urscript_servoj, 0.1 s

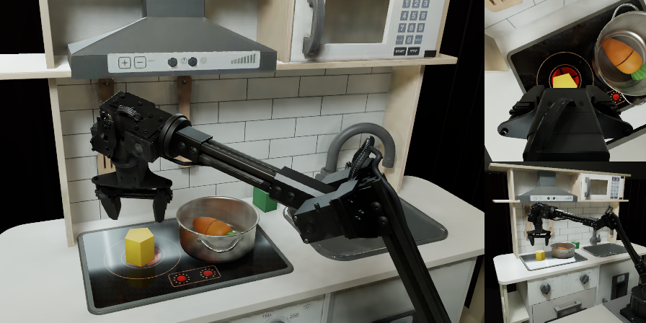R joints 38 32 -43 -19 93 63, 377 227 145, 29 -16 -94, -47 -88 1, 49. Camera -171 353 449, 82 -42 -39, -44 -90 4
servoj([0.6592, 0.5568, -0.7468, -0.3247, 1.6199, 1.1032])
rq_move(6)

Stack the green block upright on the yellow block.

servoj([0.5707, 0.4544, -0.7178, -0.3005, 1.6193, 0.8850])
rq_move(0)
